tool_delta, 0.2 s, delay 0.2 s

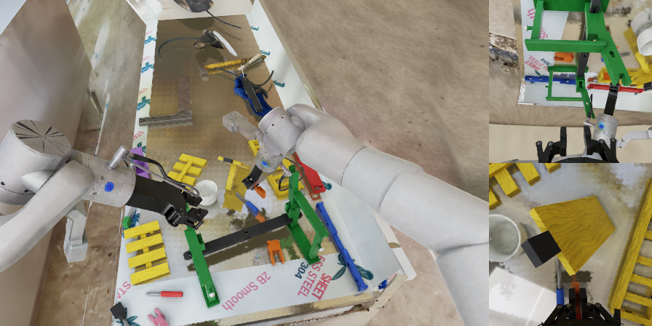R 24 634 516, -20 94 27, 77 -1 64, 5. L -83 439 308, 63 73 27, -43 4 90, 23. Camera 694, 0 73 68, 100 0 0

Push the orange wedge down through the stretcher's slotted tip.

R541495435509513519495 L494530508475498514501
